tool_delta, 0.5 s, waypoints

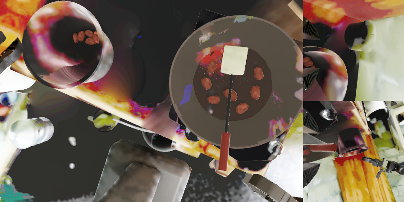R 137 567 -196, -82 14 55, 5 -95 31, 54. L -477 570 143, 34 57 75, 93 -9 -35, 54. Camera 801, -16 99 -3, 99 16 0

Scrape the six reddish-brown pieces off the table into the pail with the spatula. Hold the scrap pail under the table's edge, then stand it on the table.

R500500500500500500501 L501500499500500500501
